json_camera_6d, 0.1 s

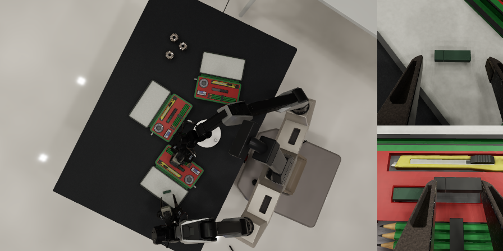R -67 185 1418, -49 72 49, -81 -58 3, 37. L -102 351 1394, -21 -77 60, 97 -25 1, 51. Camera 1464, 0 -6 -100
{"right": {"position": [-0.067, 0.185, 1.418], "rotation": [-0.309, 0.381, -0.871, -0.812, -0.582, 0.034], "gripper": 0.037}, "left": {"position": [-0.102, 0.351, 1.394], "rotation": [-0.142, -0.583, -0.800, 0.967, -0.253, 0.013], "gripper": 0.051}}

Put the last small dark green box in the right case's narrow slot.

{"right": {"position": [-0.067, 0.185, 1.421], "rotation": [-0.312, 0.383, -0.870, -0.811, -0.584, 0.034], "gripper": 0.000}, "left": {"position": [-0.102, 0.351, 1.393], "rotation": [-0.143, -0.584, -0.799, 0.967, -0.253, 0.012], "gripper": 0.051}}
